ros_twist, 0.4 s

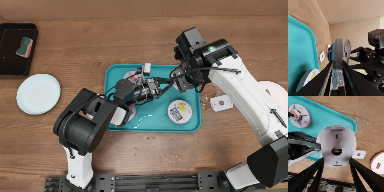R 331 -117 170, 14 0 -99, 31 -95 4, 60. L 345 -63 136, 31 -95 -1, -11 -5 99, 22. Camera 63 35 809, 33 0 -94, -3 -100 -1

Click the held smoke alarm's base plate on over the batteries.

right_twist: {linear: {x: 0.005, y: 0.005, z: -0.004}, angular: {x: 0.02, y: 0.01, z: 0.00}}
right_gripper: {position: 0.019}
left_twist: {linear: {x: 0.000, y: -0.001, z: 0.001}, angular: {x: 0.00, y: 0.00, z: 0.00}}
left_gripper: {position: 0.000}
